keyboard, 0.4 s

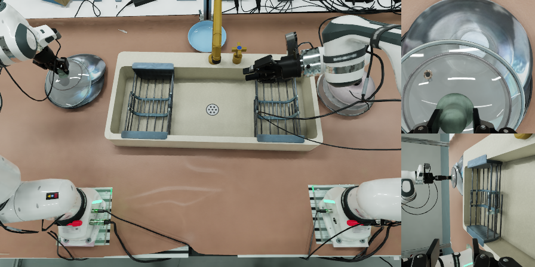R 152 724 464, -93 36 3, 36 93 -1, 43. L -633 903 603, 2 100 4, 100 -2 -4, 42. Camera 1035, -2 95 32, 100 2 0

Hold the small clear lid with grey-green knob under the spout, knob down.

R> w1 x1 L> a2 r3 x42
